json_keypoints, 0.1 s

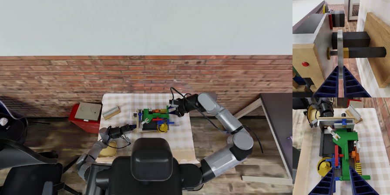R 393 -158 354, 1 70 -71, 100 0 2, 29. L 360 47 125, 26 -97 0, 0 0 -100, 10. Camera 25 -4 1296, 45 0 -89, -1 -100 0
{"right": {"points": [391.7, -241.8, 439.1, 368.7, -157.6, 353.3, 417.8, -157.5, 354.2]}, "left": {"points": [328.2, 162.9, 125.4, 359.6, 47.0, 110.4, 359.5, 47.0, 140.4]}}

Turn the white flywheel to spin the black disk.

{"right": {"points": [391.6, -241.8, 439.1, 368.1, -157.6, 353.2, 418.3, -157.5, 354.2]}, "left": {"points": [320.1, 159.2, 125.1, 349.7, 42.9, 114.0, 349.6, 42.9, 136.7]}}
